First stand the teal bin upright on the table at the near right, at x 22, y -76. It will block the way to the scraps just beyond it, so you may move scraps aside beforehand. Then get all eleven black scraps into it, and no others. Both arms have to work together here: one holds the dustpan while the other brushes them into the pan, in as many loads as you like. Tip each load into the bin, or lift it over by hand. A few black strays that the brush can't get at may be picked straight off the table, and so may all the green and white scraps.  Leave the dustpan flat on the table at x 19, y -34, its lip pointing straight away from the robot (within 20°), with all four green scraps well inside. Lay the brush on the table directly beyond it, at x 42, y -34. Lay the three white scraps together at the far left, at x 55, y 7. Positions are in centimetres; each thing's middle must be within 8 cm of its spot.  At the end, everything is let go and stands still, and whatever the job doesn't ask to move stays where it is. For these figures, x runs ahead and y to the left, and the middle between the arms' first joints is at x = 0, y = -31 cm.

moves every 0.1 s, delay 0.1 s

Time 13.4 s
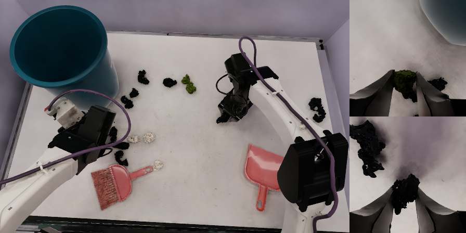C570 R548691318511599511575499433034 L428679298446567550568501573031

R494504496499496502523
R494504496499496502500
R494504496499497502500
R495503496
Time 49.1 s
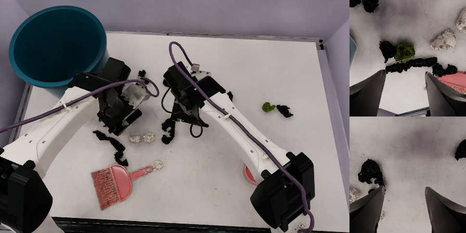C570 R517680310508596527597499475061 L453679305505600508565503424060

R546497516503518500500 L501502496494530503500
R547496517503519500500 L501502497494530503500
R548496516503519500500 L501503496494530504500
R548496514502518500500 L500503495494530504500
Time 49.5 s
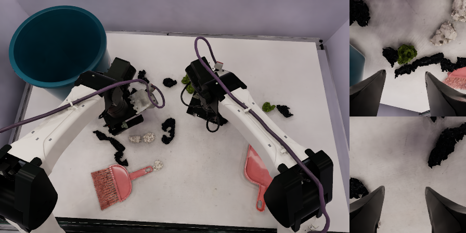C570 R530680314512596525591499459061 L454679307504600505542503410060

R548496513502518500500 L500503496494530504500
R548495513502518499500 L499503497495530504500
R548496512502518499500 L498503497495530505500
R549496512502518499500 L497502496495523504500
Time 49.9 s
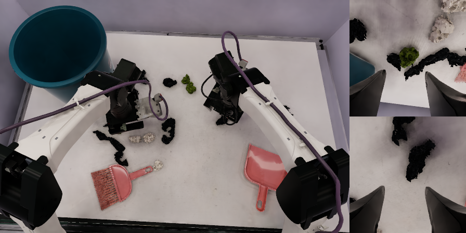C570 R543680318516596523583500444061 L455680308503600503517502402060

R550496510502518499500 L497501494495515504500
R550496510501518499500 L496501494496509503500
R549496510501518498500 L496501493496505502500
R549495510501518498500 L496501492496504502500
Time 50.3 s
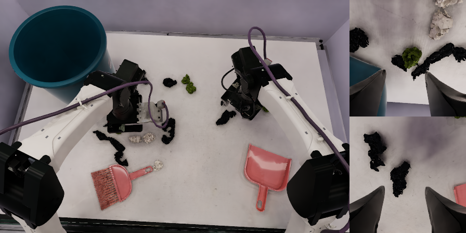C570 R556680321519596521572500431061 L455680309502600502506502400060

R548496510501518498500 L496501491496503502500
R546496510501517498500 L497501492496502502500
R542497509500516498500 L498501494497501501500
R536499506499513498500 L499502496
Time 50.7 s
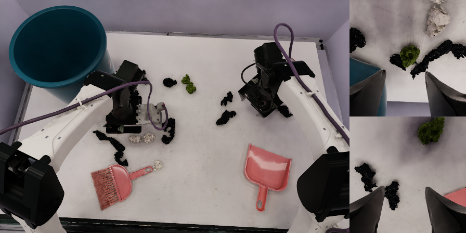C570 R569679324523595520561503420061 L455680307501600500504500400060

R525503502497509498500 L499501498
R521507500496508498500
R520509499495507498500
R521511499495508498500
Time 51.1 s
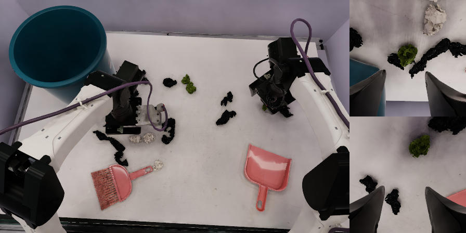C570 R574677325524595521555504417061 L454680307500600499503499400060

R522511499495508498500
R521511498495507498500
R519510498496506498500
R518510499496506498500
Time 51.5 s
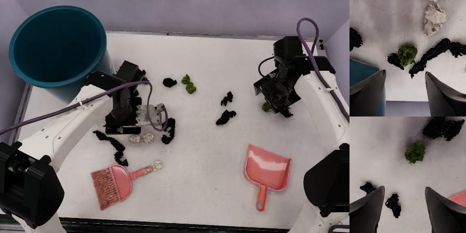C570 R578677326525595519551504414061 L454680307500600499503499400060

R518510499496506498500
R515510499496505498500
R513510497496504498500
R511510496495504498500
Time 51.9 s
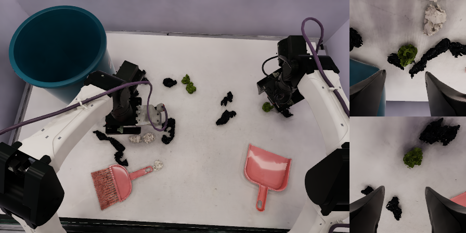C570 R579677327525595519549504413061 L454680307500600499503499400060

R510510496495503498500
R510510496495503498500
R510510496496503498500
R509509496496503498500
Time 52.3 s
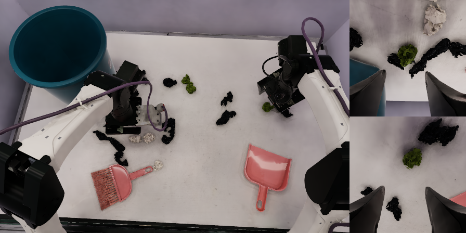C570 R580678326526595517548503412061 L454680307500600499503499400060

R506506497497502499500
R503502498
hold
R499498501
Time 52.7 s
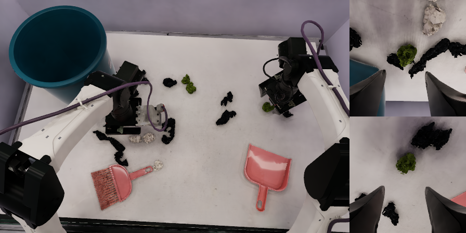C570 R582680325527595513546499411061 L454680306500600499503499400060

R499498501
R499498501
hold
hold
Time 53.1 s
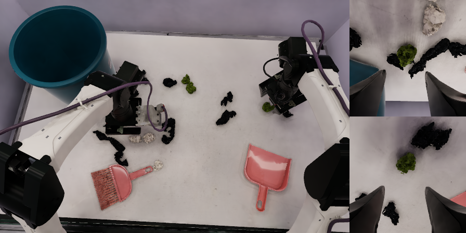C570 R582679325527595514546499411061 L454680306500600499503499400060

L499513501500500500495
L499525501500500500495
R504511503 L498532501500500500495
R508522505 L500531503
R511530506 L501524507503500499500
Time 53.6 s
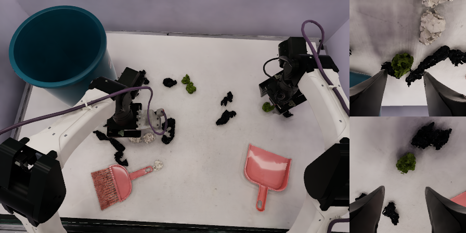C570 R582680326527595515546500411061 L453689304499600495503495400054

R512538505 L503518509504500499500
R510538503 L503514508504500499500
R507533503 L502513507503500499500
R504526503 L501508505
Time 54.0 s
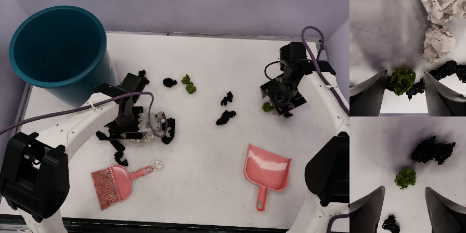C570 R586688327528595513544500410061 L454694305500600497503497400054

R504522503 L500506503
R502518501500497500495 L501506503501500500495
R502516499499497500495 L501506503501500500495
R501514497498497500492 L501506502501500500492
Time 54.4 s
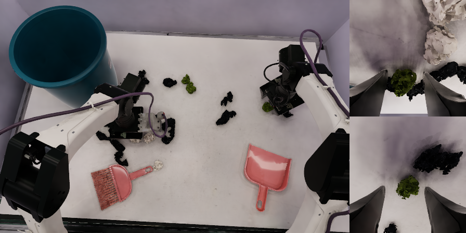C570 R587691329528595515544501410057 L454694306500600498503498400050

R501511498498497500492 L500506501500500500492
R501511497498498500492 L500505500500500500492
R501511497498498500492 L500505498499500499492
R501510497498498500492 L501505497498500499492
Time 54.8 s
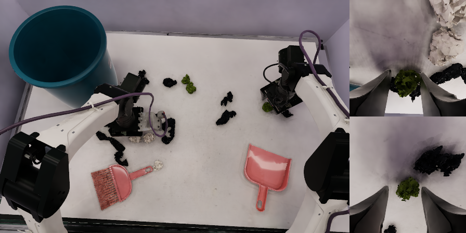C570 R587692329528595515545501411047 L454694307499600500503500400040

R500507497499498500492 L501505497498500499492
R500504499499499501492 L501505497498500500492
R499500500500500501492 L501505496498500500492
R499499501501500501492 L501505497498500500492
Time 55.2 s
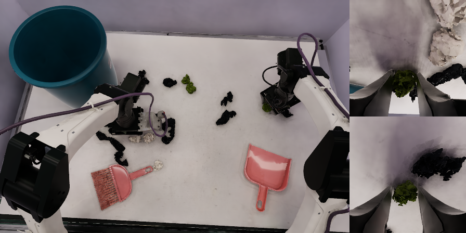C570 R587694327528595514547499412035 L454694307500600500503500400030

R499499501501501501492 L500505497498500500492
R498499502501501501492 L499505497498500500492
R498499503502501501492 L500505497498500500492
R497499502501501501492 L500505497498500500495
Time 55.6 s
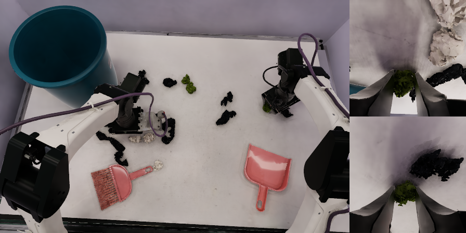C570 R588694328528595514547499412027 L454694307500600500503500400027

R498500500500501501492 L500505496498500500495
R497499500500501501492 L500505497498500500506
R497500500501501501495 L500505497
R497499501501501501495 L500505496
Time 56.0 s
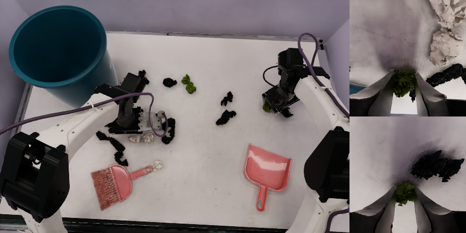C570 R588694328528595514547499412025 L454694307500600500503500400027

R497499501501501501506 L500491496
R498500500 L500477496
R498500500 L500477497
R498486500 L500464498
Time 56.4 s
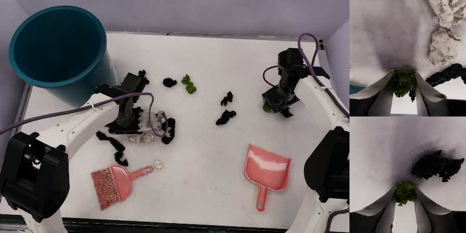C570 R588694328528595514547499412025 L454693306500600498503498400027

R498473500 L500452502
R498468500 L500456502
R498465500 L499463501
R499465501 L498472498
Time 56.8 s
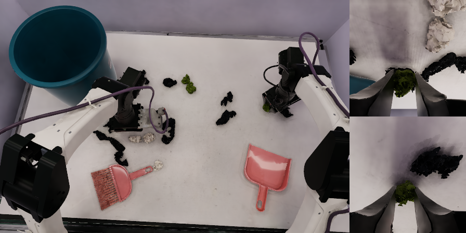C570 R587691328527595513546500411025 L455688307500600497503497400027

R500468499 L498474499
R500468499 L499474501503500499500
R500467500 L500474503504500499500
R500466500 L500476503504500499500
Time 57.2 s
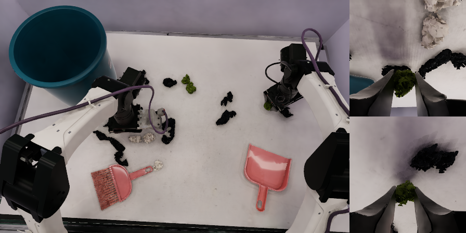C570 R587689327527596512545499411025 L454687305499600495503495400027

R501467501 L500479504505500499500
R501470501 L500487503503500499500
R501472501 L499496501
R500474500 L499503501
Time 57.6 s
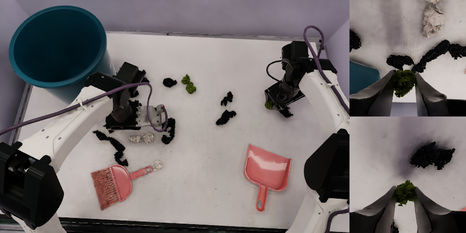C570 R587687327527596512545498411025 L455680306501600499503499400027

R500475501502498499500 L499505500
R500475501503498499500 L499505500
R501475502503499499500 L499505500
R501478501503499499500 L499505500
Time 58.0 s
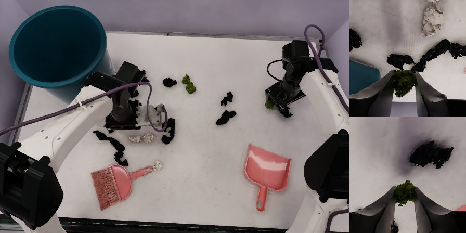C570 R587685327527596512545498411025 L455680306501600499503499400027

R501482501 L499505500
R501488500 L499505500
R501495500 L499505500
R501502499 L499505500
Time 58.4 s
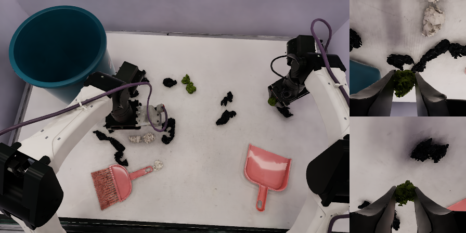C570 R587680328527595515545501411025 L455680306501600499503499400027

R501504499 L499505500
R501504500 L499504500
R501504500 L500504500
R501504500 L500504499
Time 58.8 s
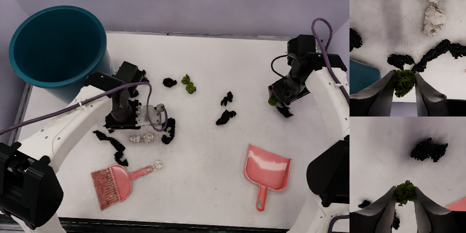C570 R587680328527595515545501411025 L454681307501600499504499400027

R502504500 L500503499
R501504500
R501504500
R501504500
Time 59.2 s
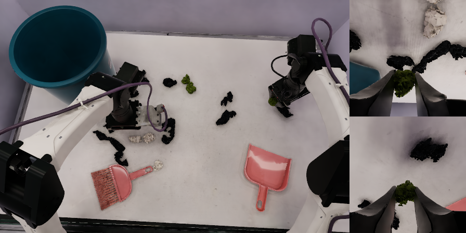C570 R587680328527595515546501411025 L454682306501600499504499400027

R501504500
R501504500 L513499505502496498500
R501504500 L526498510503491495500
R501504500 L539497515504486492500
R500503500 L549493519506484490500
R500504500 L555491519507483488500
R500504500 L556490517507482487500
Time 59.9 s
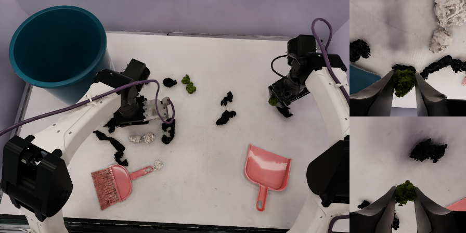C570 R587680328527595515546501411025 L463682311505600502515501401027

R500504500 L554491517506480487500
R500504499 L553491518506480487500
R500503499 L554491518506480487500
R500503499 L555490518506480486500
